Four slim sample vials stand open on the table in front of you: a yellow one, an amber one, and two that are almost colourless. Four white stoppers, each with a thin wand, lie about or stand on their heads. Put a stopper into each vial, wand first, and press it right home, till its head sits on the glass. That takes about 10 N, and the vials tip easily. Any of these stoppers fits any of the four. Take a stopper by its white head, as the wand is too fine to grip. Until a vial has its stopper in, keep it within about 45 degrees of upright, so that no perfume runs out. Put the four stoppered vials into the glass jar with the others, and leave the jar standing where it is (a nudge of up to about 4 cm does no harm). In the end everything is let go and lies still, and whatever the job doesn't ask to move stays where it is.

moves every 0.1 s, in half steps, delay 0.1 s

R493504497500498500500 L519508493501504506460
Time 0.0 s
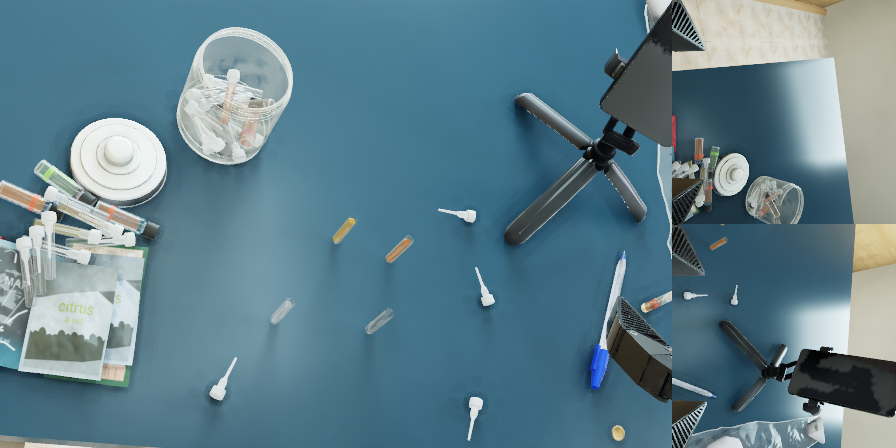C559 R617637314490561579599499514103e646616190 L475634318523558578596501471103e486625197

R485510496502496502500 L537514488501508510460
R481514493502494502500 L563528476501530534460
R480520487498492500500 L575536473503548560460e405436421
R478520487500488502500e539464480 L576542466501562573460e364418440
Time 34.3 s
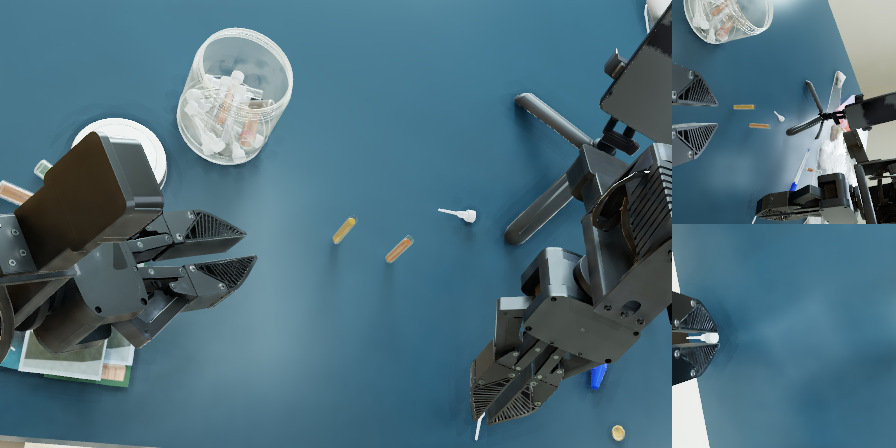C559 R592665296488595472597505475009e667582264 L535649315579547539545500411016e432585229

R485430533566480524492
R481446533570478522492
R479462534571478516492
R475470534571478512492
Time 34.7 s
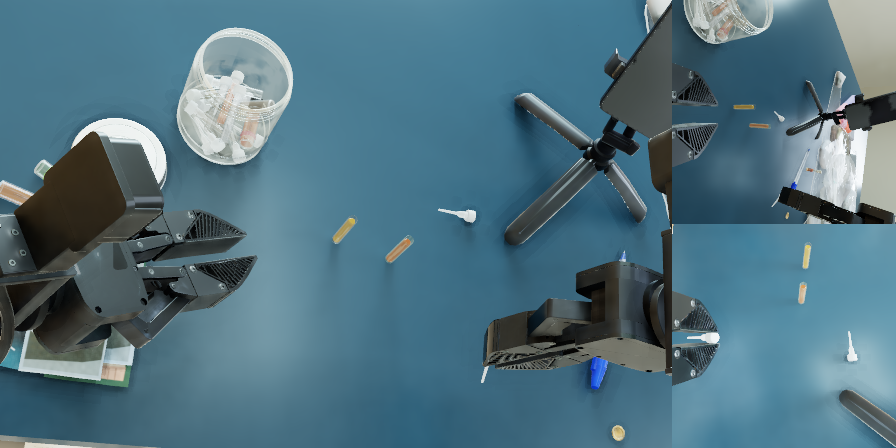C559 R589654306474594521596526499009e677576253 L535649315579547539545500411016e432585229

R471480533570480508492
R470490531569482504492
R468500527569484500492
R470506527570486496492
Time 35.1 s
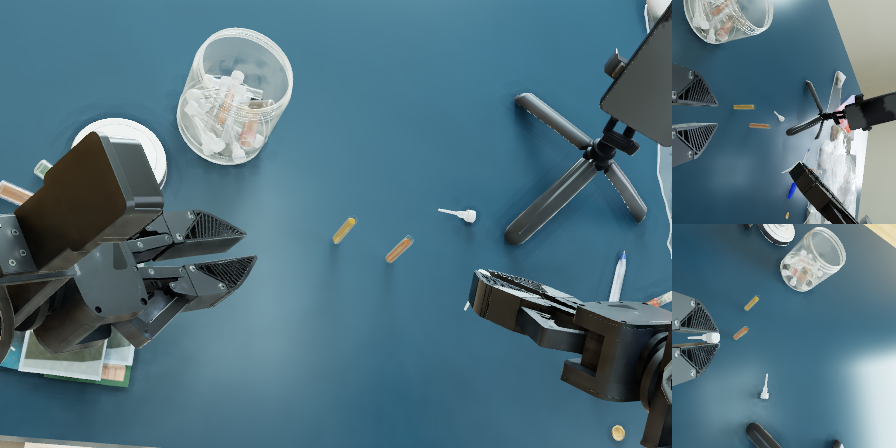C559 R583649318467569564594520526009e680580244 L535649315579547539545500411016e432585229

R465514534568490494492
R464522542568494492492e450600489
R469534535540498494492e453582497
R480542529512502498492
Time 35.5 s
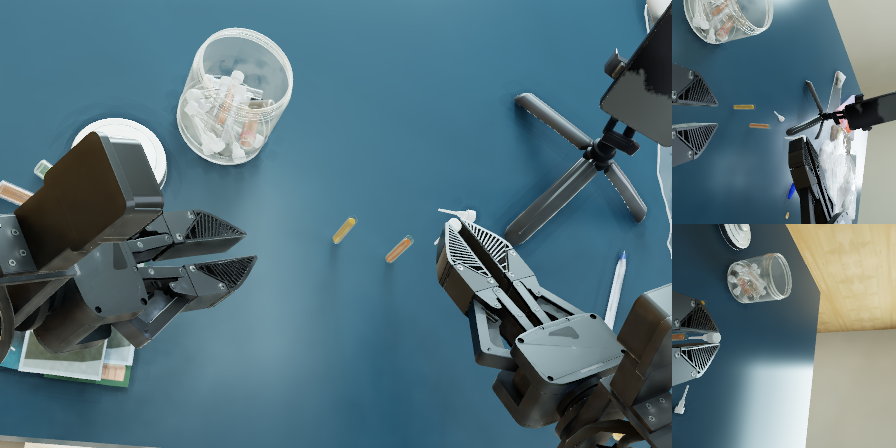C559 R576651326465537586593501537009e674593243 L535649315579547539545500411016e432585229

R490518526
R496510513
R501504506
hold
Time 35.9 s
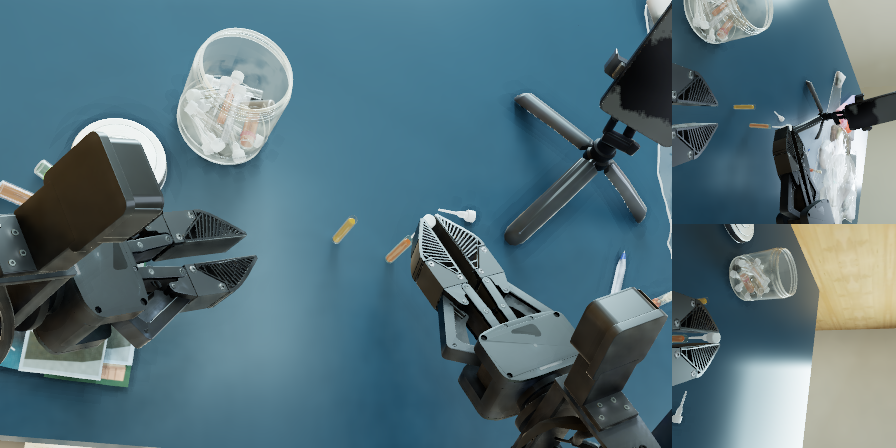C559 R575654329465535587593500537009e671598243 L535649315579547539545500411016e432585229

hold
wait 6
R500512498
R501522496
R501532494
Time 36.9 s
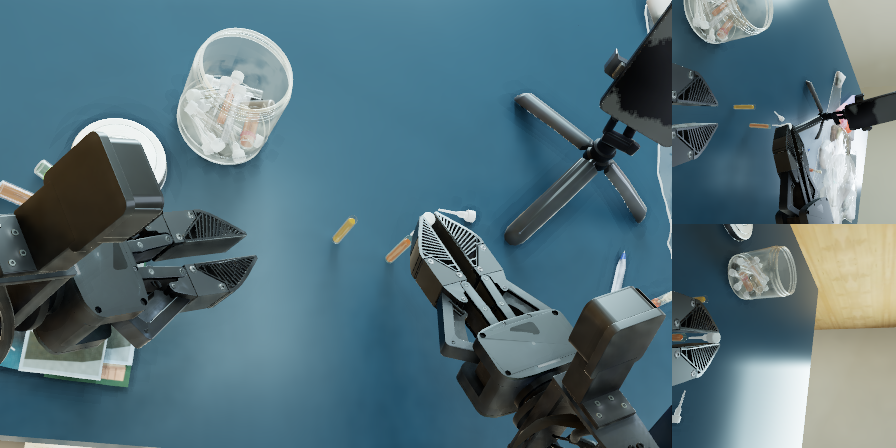C559 R575655329466534587593501536009e670599243 L535649315579547539545500411016e432585229

R499534494
R499532496
R499528496
R499516496
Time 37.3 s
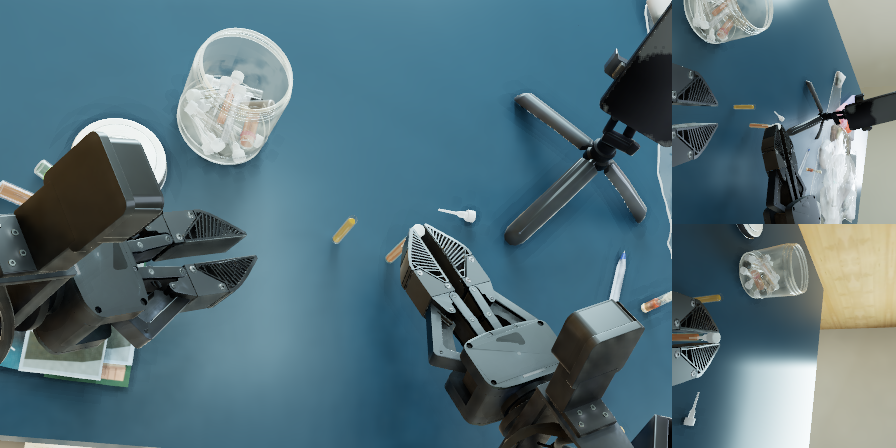C559 R575661329466534587593501536009e668601243 L535649315579547539545500411016e432585229

R497508496
R499504496
R499504496
R499504496
R499504496
R499504496
R502504498
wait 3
R505514495497502496492
R509524493
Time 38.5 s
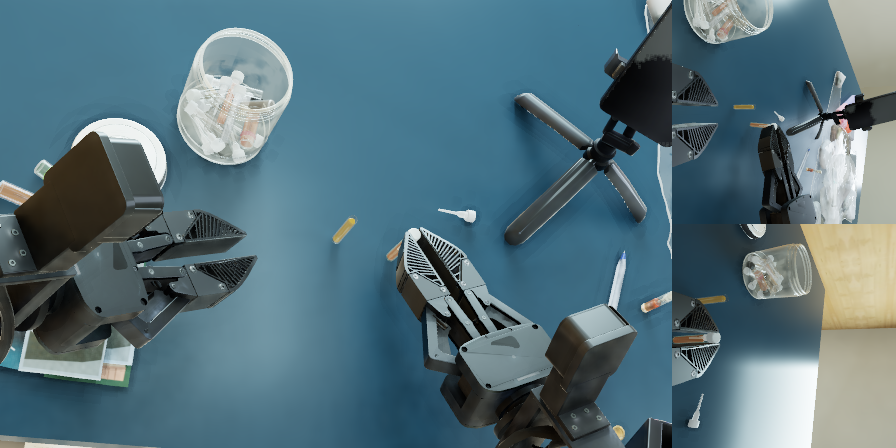C559 R575662329466534588593500536009e668602243 L535649315579547539545500411016e432585229

R510532488495500495492
R514540486493500493492
R510530488493500495492
R508530489493500495492
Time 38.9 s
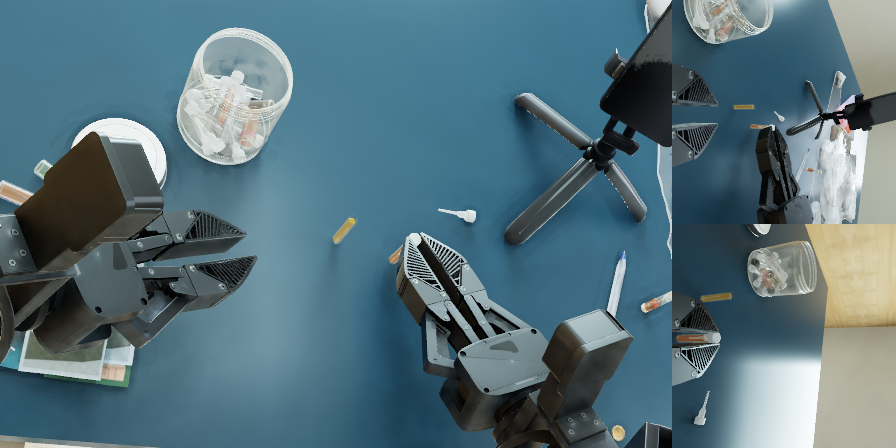C559 R576663328466535588593500536009e668602242 L535649315579547539545500411016e432585229

R509530491493500495492
R511530490493500495492
R510530488493500495492
R510528488493500495492
R510528488493500495492
R510528488493502495492
R500496498498500498492
R489462506500500502492
R469426523
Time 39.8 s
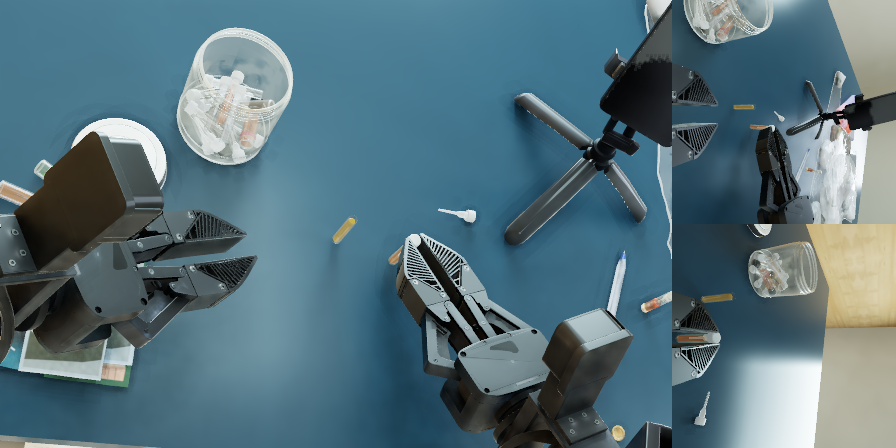C559 R576663327466537587593500536009e668601244 L535649315579547539545500411016e432585229

R450392542502498502492
R428386561491490493492
R415396569480484485492e465474590
R405394581477480483492e440470612
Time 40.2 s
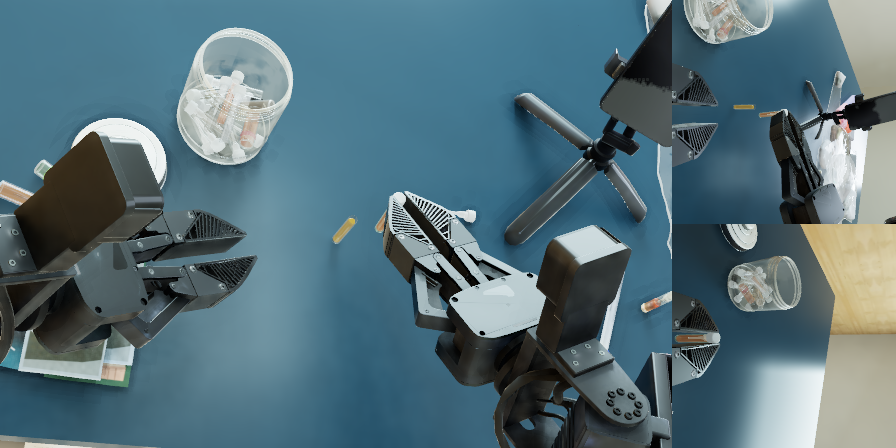C559 R564649335465551579591498542009e664596256 L535649315579547539545500411016e432585229

R406404585475478483492
R407420593475478482492
R405432595473476480492
R411462584475478483492
